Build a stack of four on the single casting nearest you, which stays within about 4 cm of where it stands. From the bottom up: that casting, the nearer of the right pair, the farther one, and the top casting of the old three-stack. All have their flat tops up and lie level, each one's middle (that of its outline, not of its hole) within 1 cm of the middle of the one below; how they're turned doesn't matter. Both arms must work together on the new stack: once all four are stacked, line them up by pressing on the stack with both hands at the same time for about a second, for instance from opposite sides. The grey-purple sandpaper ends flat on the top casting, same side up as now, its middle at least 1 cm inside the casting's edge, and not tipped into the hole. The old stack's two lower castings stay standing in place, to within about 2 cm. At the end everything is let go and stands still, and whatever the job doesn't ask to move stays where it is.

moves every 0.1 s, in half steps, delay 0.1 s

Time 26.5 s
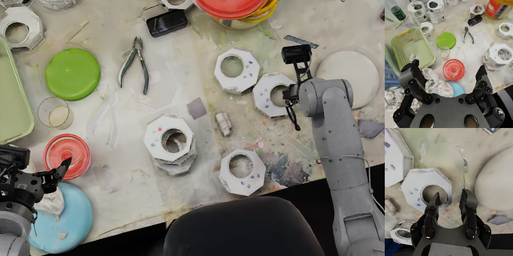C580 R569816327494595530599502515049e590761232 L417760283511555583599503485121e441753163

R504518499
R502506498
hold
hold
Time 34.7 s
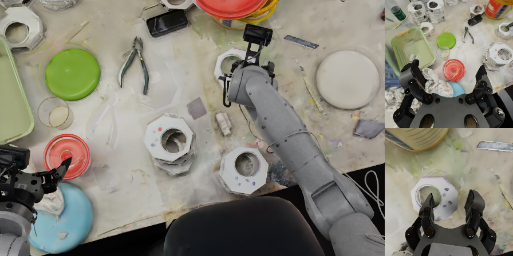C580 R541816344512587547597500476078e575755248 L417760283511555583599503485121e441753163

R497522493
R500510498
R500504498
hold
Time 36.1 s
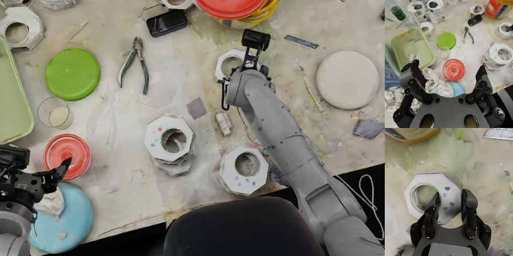C580 R541818343511588547597500476050e573756246 L417760283511555583599503485121e441753163

R498460500
R498424500502490500490
R499402492502480500490e529502495
R499412467504462499490e546512469
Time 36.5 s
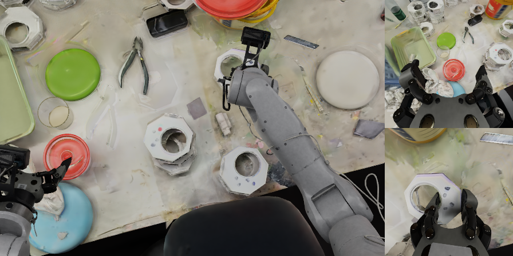C580 R541805341508588546599499484050e579756245 L417760283511555583599503485121e441753163

R492440438502450502490
R498470427502446500490
R499478429502446498490
R499488429502444498490
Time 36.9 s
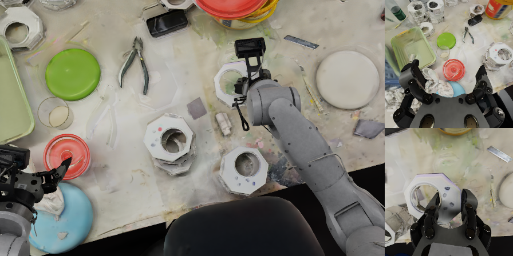C580 R537797327488588546597501523050e591757238 L417760283511555583599503485121e441753163

R499488433502444498490e583482473
R501492433500446498490e582474481
R500494435503444496490
R501498433502444498490
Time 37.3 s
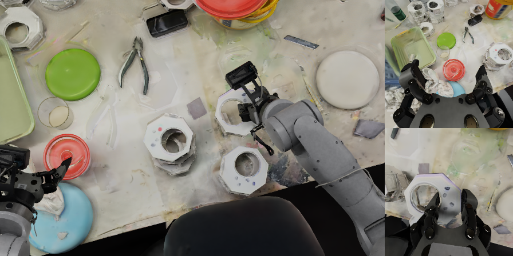C580 R535795314470588538579501562050e605754233 L417760283511555583599503485121e441753163

R499500431500446498490
R499498431500446498490
R495498428502444498490e557458499
R496502422502446498490e553458498
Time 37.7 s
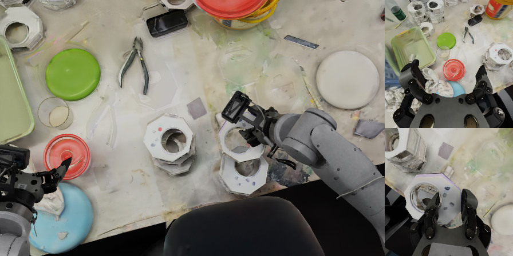C580 R533794299457587522547501588050e616749230 L417760283511555583599503485121e441753163

R499504421500448498490
R497504433500462498490
R496504449500476498490
R497502471500488500490
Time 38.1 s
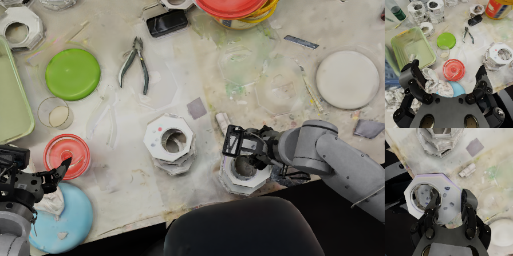C580 R532795285453588510520500598050e622744229 L417760283511555583599503485121e441753163

R499500492
hold
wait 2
R496506497
R492514497
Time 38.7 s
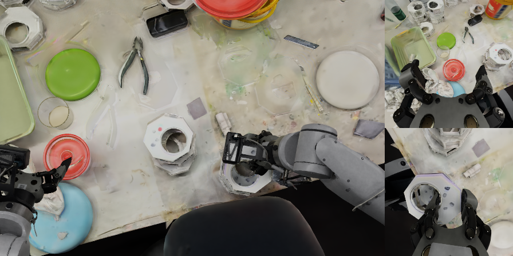C580 R532795284453588509518499598050e623743228 L417760283511555583599503485121e441753163

R493520495
R495520495
R496518497
R496516497
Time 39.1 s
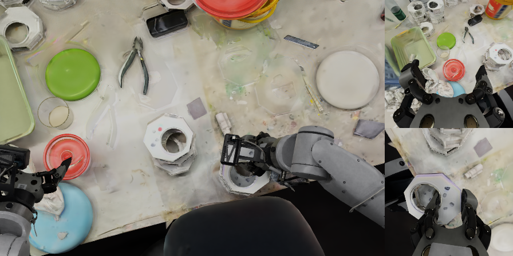C580 R531799284453588509518499598050e622744228 L417760283511555583599503485121e441753163

R498510498
R498504498
hold
hold
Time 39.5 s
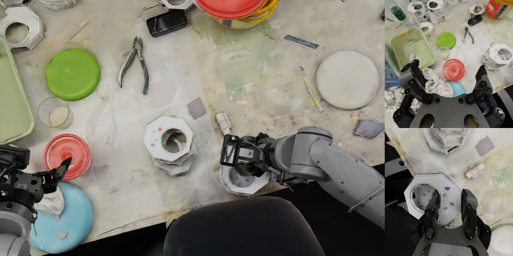C580 R531800284453588509518500598050e622744227 L417760283511555583599503485121e441753163

R498500500500500500521
R498500500500500500521
R500482500500500500517
R500462500
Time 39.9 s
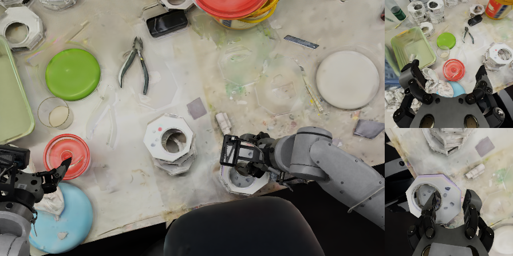C580 R531799283453588508518501598069e621745229 L417760283511555583599503485121e441753163

R484430512500500498500
R470410522501500496500
R422436546503502494500
R387474563500502488500e386520615
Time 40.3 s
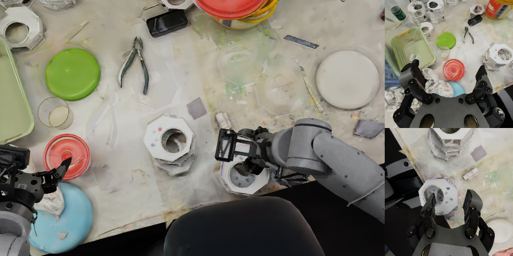C580 R525787288458590509520500598069e613745238 L417760283511555583599503485121e441753163

R365492561496500487500e369502623
R369494568500500486500
R381498558500502488500
R393498548497502491500e394462570
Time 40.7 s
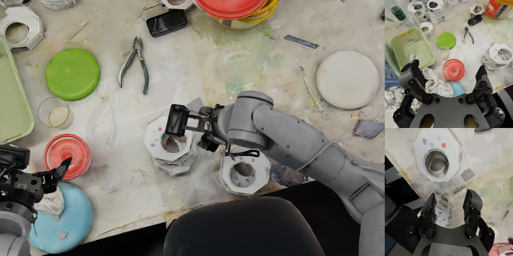C580 R500787300467594507522500598069e590746257 L417760283511555583599503485121e441753163

R423498536499500494500e428458555
R451496531
R475498514
R491498505e492488511
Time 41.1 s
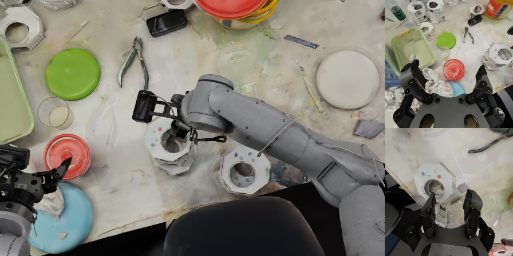C580 R489787305470595507522500598069e578741265 L417760283511555583599503485121e441753163

Re501490508
R504500503
hold
hold
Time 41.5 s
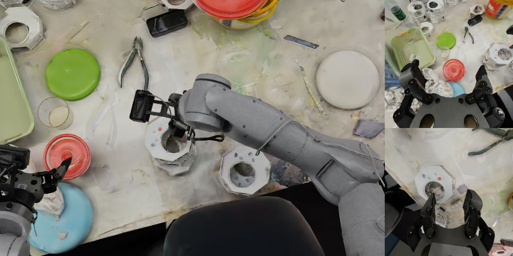C580 R489787305470595507522500598069e577740266 L417760283511555583599503485121e441753163

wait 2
R500520498498502500500
R503540496498504500500
R505558495
R503562494500502498500e510496504
R503552496e511488510
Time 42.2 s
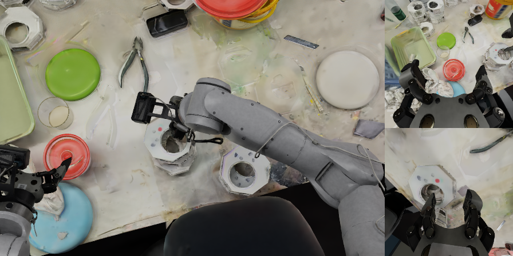C580 R488797304469595507524501597069e578741265 L417760283511555583599503485121e441753163

R508536503
R503516505
R502506500
hold
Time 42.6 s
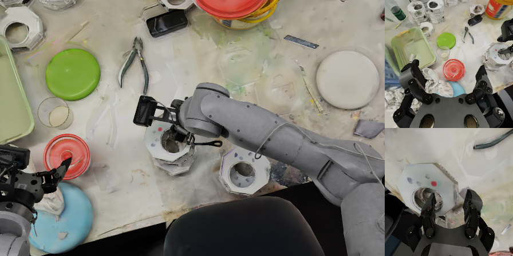C580 R489801305470595507524500597069e578740265 L417760283511555583599503485121e441753163

hold
R500500500500500500460
R500500500500500500460
R500500500500500500460
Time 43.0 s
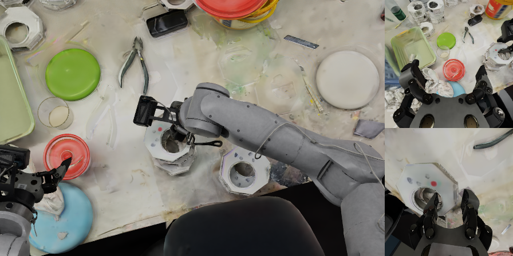C580 R489801305470595507524500597040e578740265 L417760283511555583599503485121e441753163

R500500500500500500461
R500500500500500500461
R500500500500500500461
R500480498
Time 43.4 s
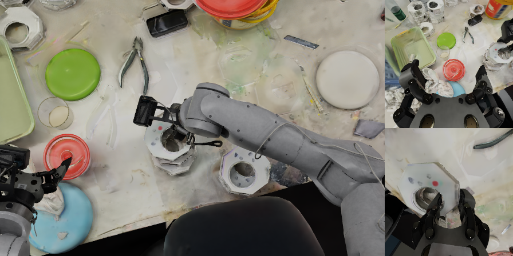C580 R489801305470595507524500597040e579740266 L417760283511555583599503485121e441753163

R500460498
R528436490
R556422479502498502490e572464516
R595442467e611460502
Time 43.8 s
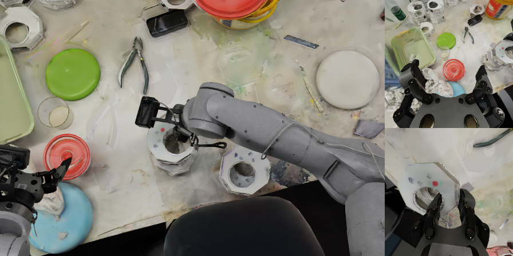C580 R494790301470595505524502597040e587738265 L417760283511555583599503485121e441753163

R622464461504496499490
R634488451500494498490
R632494446500494498490
R619502452e616450444
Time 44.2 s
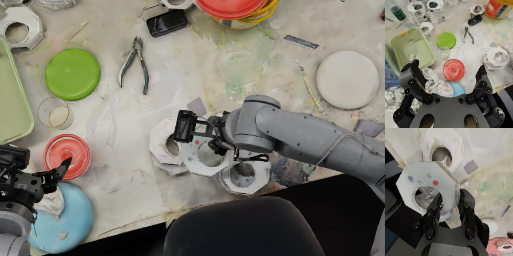C580 R518786291470595505519500598039e609731260 L417760283511555583599503485121e441753163

R606506458500498498490e600444445
R582506471
R558504479
R528502488
